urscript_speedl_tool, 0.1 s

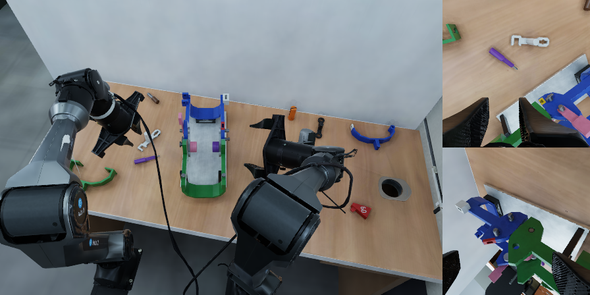R 83 668 467, -55 59 59, -15 63 -76, 90. L -208 646 480, 18 96 22, 50 -28 82, 30. Camera 807, 1 82 57, 100 -1 0

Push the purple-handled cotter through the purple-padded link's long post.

speedl(in_tool([0.000, 0.000, 0.000, 0.00, 0.00, 0.00]), a=5) # right
rq_move(2) # right
speedl(in_tool([0.030, -0.014, 0.042, 0.09, -0.08, -0.65]), a=5) # left
rq_move(174) # left
